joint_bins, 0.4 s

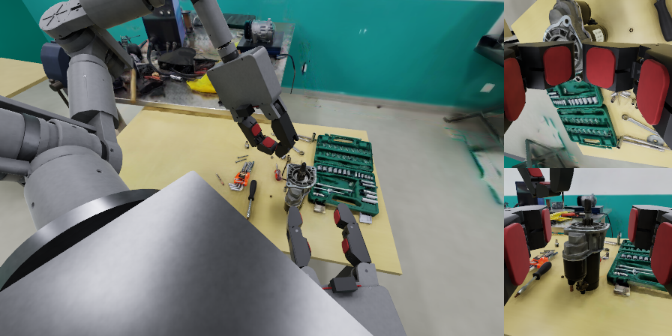R joints 114 -74 -14 101 -80 -53 -77, 430 130 202, 66 75 4, 75 -66 0, 106. L joints -39 29 16 -101 -125 80 131, 500 327 228, 16 -44 -89, -6 89 -45, 2. Torso joints 476. Base. Head 46 48. Camera 118 44 690, 47 48 -75, 71 -70 0

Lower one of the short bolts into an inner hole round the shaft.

128 128 128 128 128 128 128 253 134 170 114 123 135 126 144 0 128 128 128 128 128 128
